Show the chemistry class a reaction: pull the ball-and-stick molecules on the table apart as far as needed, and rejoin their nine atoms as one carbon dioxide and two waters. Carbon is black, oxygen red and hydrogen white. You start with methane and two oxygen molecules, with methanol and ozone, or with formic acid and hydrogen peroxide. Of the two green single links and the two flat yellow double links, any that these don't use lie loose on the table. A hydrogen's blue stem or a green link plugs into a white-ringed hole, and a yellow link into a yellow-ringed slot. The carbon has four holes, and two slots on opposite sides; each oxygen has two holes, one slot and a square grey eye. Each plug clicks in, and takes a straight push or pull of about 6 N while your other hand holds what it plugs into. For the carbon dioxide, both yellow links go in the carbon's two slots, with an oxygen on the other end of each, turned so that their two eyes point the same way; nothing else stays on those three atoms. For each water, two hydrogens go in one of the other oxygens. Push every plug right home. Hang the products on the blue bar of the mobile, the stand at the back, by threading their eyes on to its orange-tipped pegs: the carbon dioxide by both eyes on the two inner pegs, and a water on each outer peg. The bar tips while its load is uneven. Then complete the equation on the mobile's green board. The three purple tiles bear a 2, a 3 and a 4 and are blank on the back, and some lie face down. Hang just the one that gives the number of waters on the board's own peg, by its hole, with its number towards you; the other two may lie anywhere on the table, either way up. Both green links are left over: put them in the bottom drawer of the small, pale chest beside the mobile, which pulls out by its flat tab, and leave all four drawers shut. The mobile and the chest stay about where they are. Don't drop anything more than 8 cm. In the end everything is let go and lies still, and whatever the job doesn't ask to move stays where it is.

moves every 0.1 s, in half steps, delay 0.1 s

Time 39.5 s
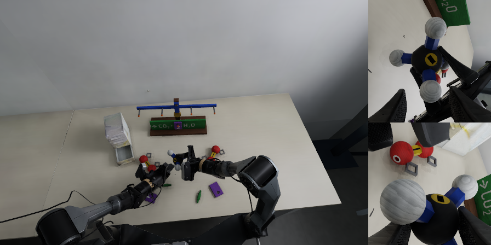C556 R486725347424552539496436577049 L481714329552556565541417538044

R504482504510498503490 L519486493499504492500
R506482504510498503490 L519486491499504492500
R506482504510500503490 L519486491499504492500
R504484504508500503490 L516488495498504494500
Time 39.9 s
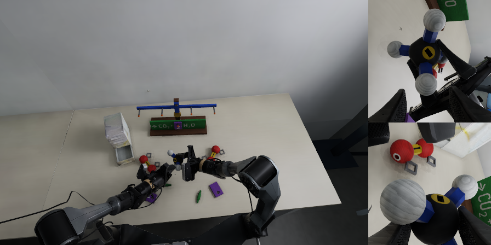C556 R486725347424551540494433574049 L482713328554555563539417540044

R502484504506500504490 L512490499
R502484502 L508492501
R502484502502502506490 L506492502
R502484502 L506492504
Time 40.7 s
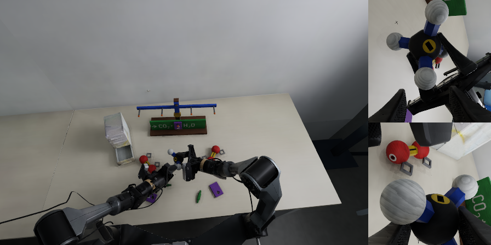C556 R486723347423549542494430572049 L484711327557555562538416539044

hold
hold
hold
L509510511502498500500
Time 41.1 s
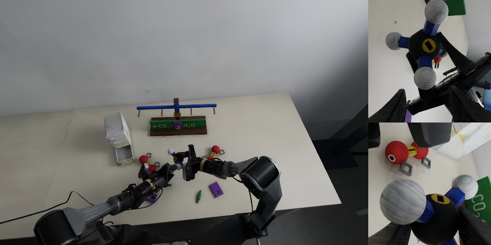C556 R486722347423549542495431572049 L484711327557554562538416539044

L515518519
L518522525504498500500
L518518523506498500500
L517514519
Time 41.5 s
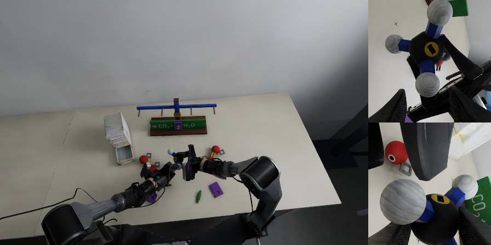C556 R486722347423549542495431572049 L486714330556555562538416539044

L513510515
L511508513
L511510513
L511510513
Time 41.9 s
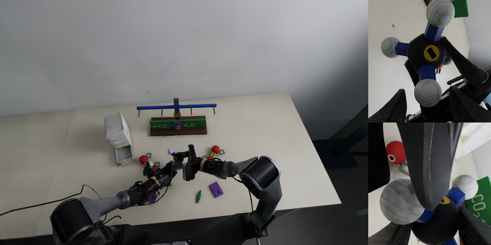C556 R486722347423549542495431572049 L488715332555554563538416538044

L511510513
L509506511
L506504506
L504502504
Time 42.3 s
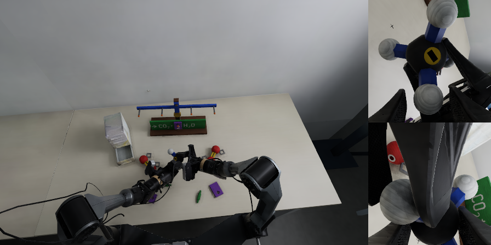C556 R486722347423549542495431572049 L490717334555554564538416538044

L502502502
hold
hold
L502502502502500500460
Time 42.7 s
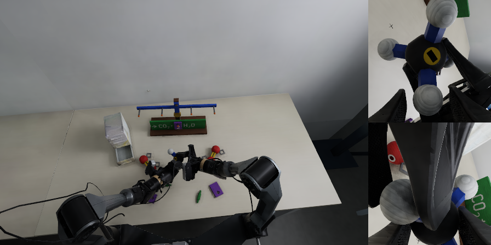C556 R486722347423549542495431572049 L490717334555554564538416538044

L502502500500500500460
R505504508498504498490 L504500494500502500471
R511506517498506498490 L507498488500504500472
R512508521498508498490 L507498487502506500472
R516508525498510496490 L509496483502506502472
R518510527496510496490 L512496477502508502490
R522512532496512496490 L512496473502508502490
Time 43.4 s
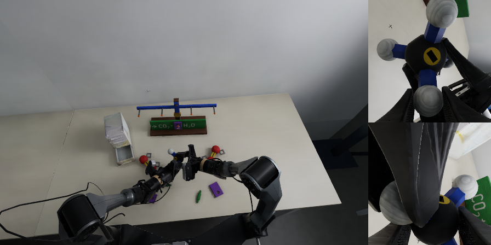C556 R486723348424549542495431572049 L490717334556553564538415537029

R520510532496512496490 L510496475500508502490
R510508525498508498490 L504496480
R507508519498506498490 L497498484
R505508514 L495500486
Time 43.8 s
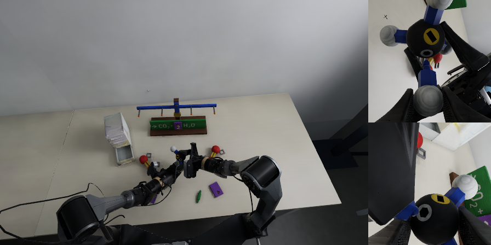C556 R489723351426550545498432573049 L493716331558553562540415535029

R503506512 L493502489
R503508510 L493502491
R503508510 L495504492
R501506508 L495504492
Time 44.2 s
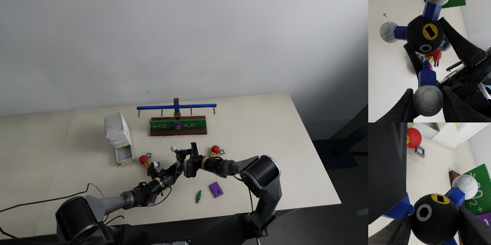C556 R489724351427551546499432574049 L493716330558553562540415534029

R502504506 L495504492
L494502494
L496502498
hold
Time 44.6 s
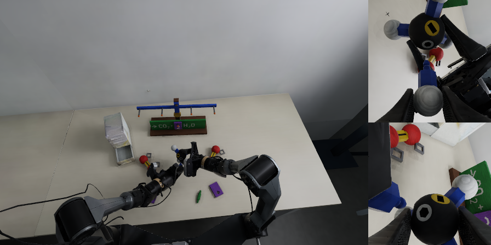C556 R490724352428551546499433574049 L492716330558553562541416535029

hold
hold
L500502496504504504490
L503506492507506511490
L505514486514512521490
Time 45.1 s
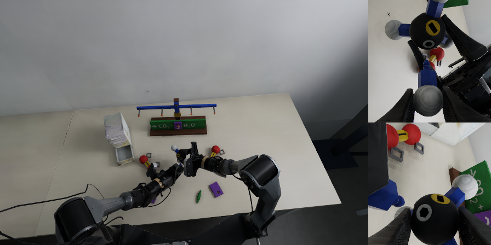C556 R490724352428551546499433574049 L492716329558554561542416534029

L506520480518516529490
L504526478521520534490
L502532476521520538490
L498536476521520540490
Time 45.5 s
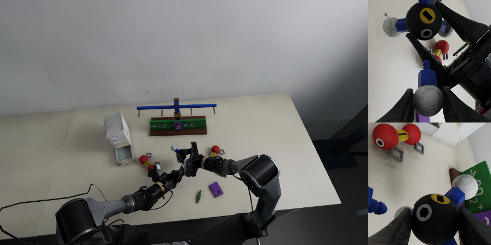C556 R490724352428551546499433574049 L493719325556556561557421521029

L498536478523520540490
L494536477521522540490
L494534477521522540490
L492532479521522540490
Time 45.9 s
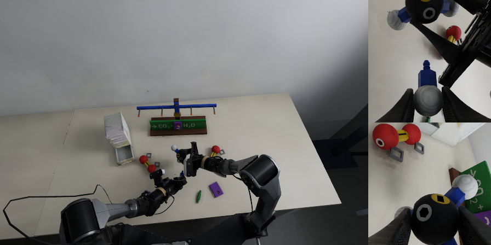C556 R490724352428551546499433574049 L493725320551561561575434504029

L490532479521522540490
L488532479521522540490
L486530479521522540490
L484530479519522542490
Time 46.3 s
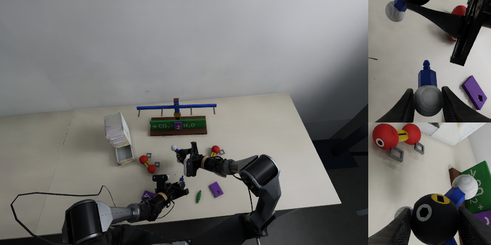C556 R490724352428551546499433574049 L491731315545565561588455484029

L484532479519522542490
L482532479517522541490
L478532478517522541490
L479534482515520537490
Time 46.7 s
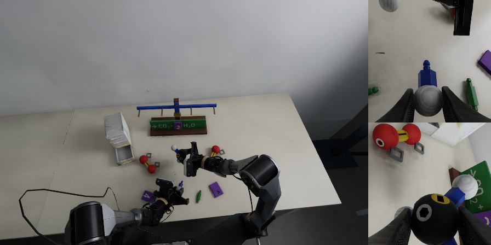C556 R490724352428551546499433574049 L488735310539570561592477468029

L481536487514516533490
L484526495508510521490
L490524499505504512490
L494524504504500506490
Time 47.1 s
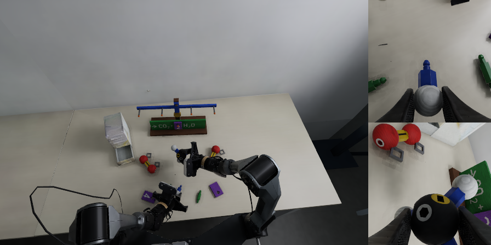C556 R490724352428551546499433574049 L485740308534572561591491460029

L496526504
L498522504
L500518504
L500518504
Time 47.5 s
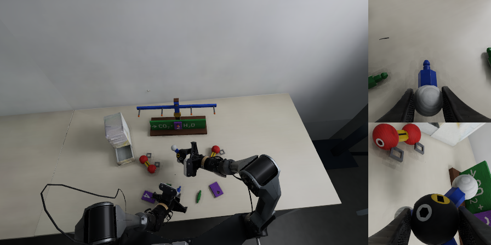C556 R490724352428551546499433574049 L485743308532572561591493460029

L500520504
L500518502
L500512502
L500506502
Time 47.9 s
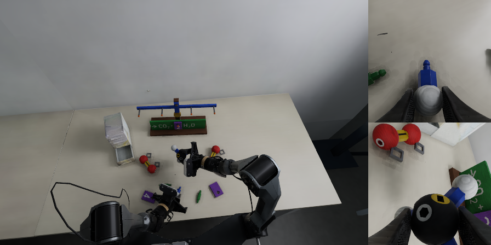C556 R490724352428551546499433574049 L484746308532572561591493460029

L500504504502500500515
L500504504502500500515
L500504504502500500513
L500504504
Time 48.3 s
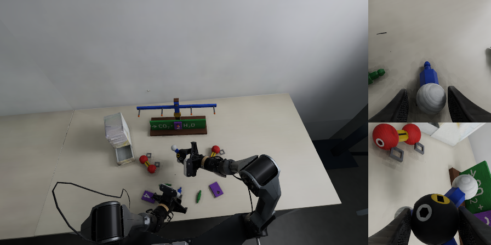C556 R490724352428551546499433574049 L485746308533572561591493460042

hold
hold
hold
hold
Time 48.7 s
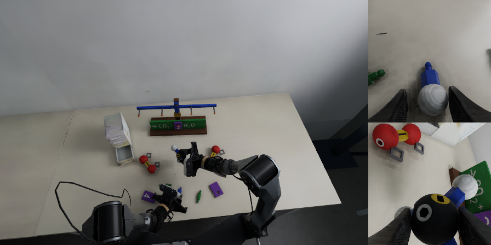C556 R490724352428551546499433574049 L485746308533572562591493460043

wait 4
L495488490
L489476481
L484458469498498496500
L481446462496498494500
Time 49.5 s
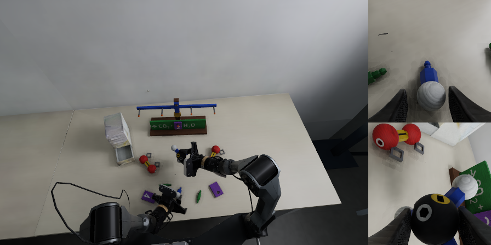C556 R490724352428551546499433574049 L484744307533571562591493459043

L492448477491492485500
L504454494488488477500
R502500496498500502490 L517456513485486467500
R504500494496500504490 L524454526485484461500
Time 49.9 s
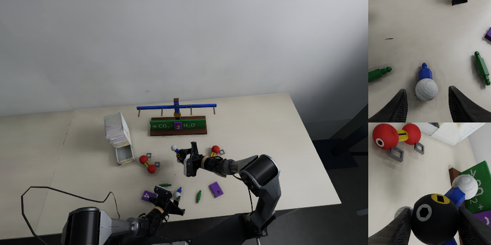C556 R490724352428551546499433574049 L483736304536569562592484464043

R512498481487502507490 L526450532483484459500
R518494469479502510490 L527446534485484459500
R525492456471502514490 L523442538485484457500
R530490448469504516490 L519438542485482457500
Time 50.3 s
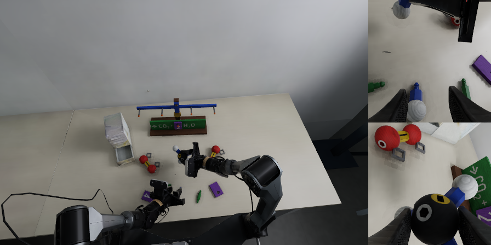C556 R492724351427552544503438578049 L486729310544566561590463476043

R526494446465504515490 L514438549485482459500
R522494448465504515490 L514440555487482459500
R511494459465504515490 L513448565487480461500
R503494466463504513490 L512456573485478461500
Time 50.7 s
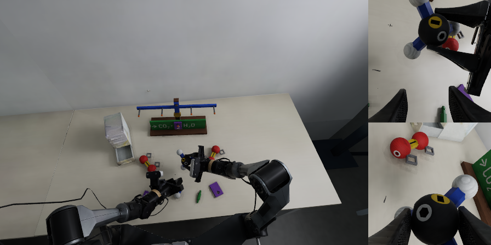C556 R496724344425554537510454588049 L488720319550560563581442490043

R496494478463506511490 L506466577483480463500
R493494485467506510490 L500480572482482469500
R492494495475506506490 L500488554486488477500
R494494500484504505490 L497494544487490483500
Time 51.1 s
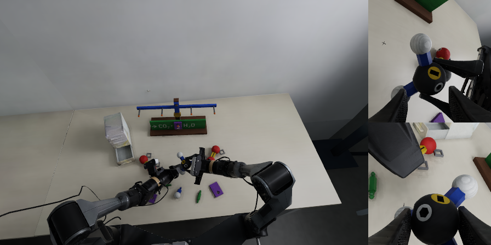C556 R495724340422556529515472595049 L488715332554554564567426506043

R496496500486504503490 L493494540489490487500
R498496500488504501490 L493494538491490487500
R500498500490504501490 L493494534493492489500
R500498500492502499490 L494496528493494491500
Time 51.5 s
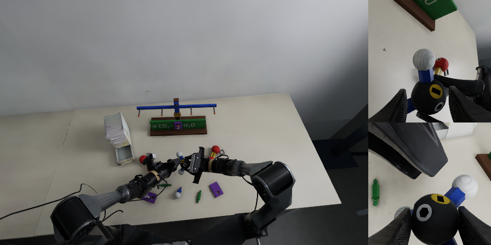C556 R494723340422556526518480596049 L487715338554554564561422515043

L498492522496496494500
L498492520496498496500
R500498500498502500490 L496494520496496496500
L494494522496496496500
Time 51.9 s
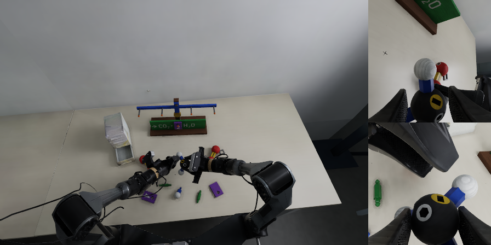C556 R494723340422557525518483597049 L486715341555554563557420519043

L492496521496494496500
R500496500 L495496516
L497494512
L501492510
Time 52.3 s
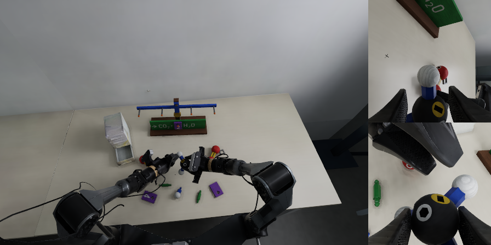C556 R494723340422558525519483597049 L485715343555555563555420523043

L501492508
L501492508
L501492508
L500494506
L500498504
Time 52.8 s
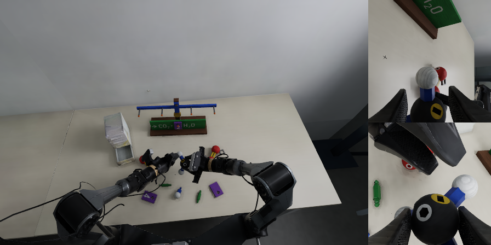C556 R494723340422557526520483597049 L485714343555554564554419522043

hold
hold
hold
L509510511
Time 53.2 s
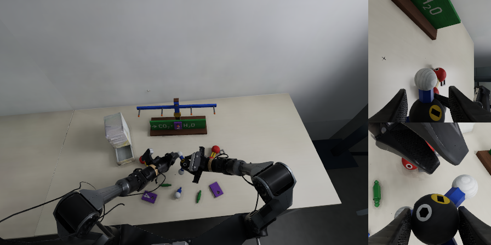C556 R494723340422557526520483597049 L485714344555554564555419522043

L517516519502502502500
L520518524
L520512522504500500500
L519506517
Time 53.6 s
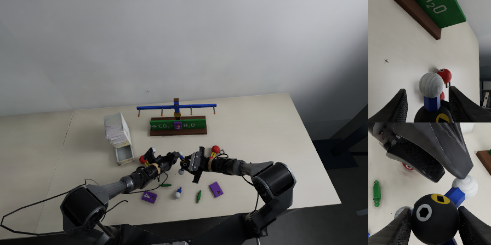C556 R494723340422557526520483597049 L487718347553556563557421522043

L515502513
L515500511
L515500511
L517500511
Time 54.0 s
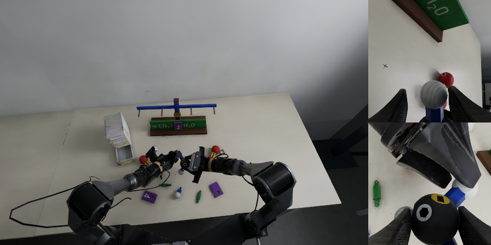C556 R494723340422557526520483597049 L488720349553556564558421522043

L517500511
L513498507
L510496503
L508494501
